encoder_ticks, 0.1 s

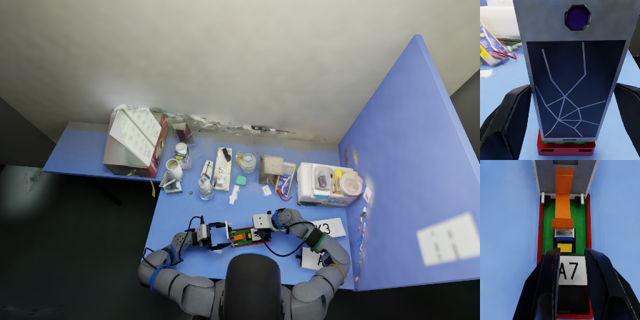R joints -54 -45 51 -9 24 30 58, 238 -14 91, -12 65 -75, 98 21 2, 19. L joints -30 71 -79 12 -69 -55 -49, 209 91 104, 22 -98 -2, -98 -22 3, 64. Camera 6 42 1026, 50 2 -87, 8 -100 2
1433,1534,2632,1944,2319,2384,2713,19,1709,2857,1145,2181,1260,1427,1488,64

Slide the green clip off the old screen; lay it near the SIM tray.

1407,1445,2540,1859,2421,2440,2766,17,1702,2844,1165,2109,1240,1394,1500,52
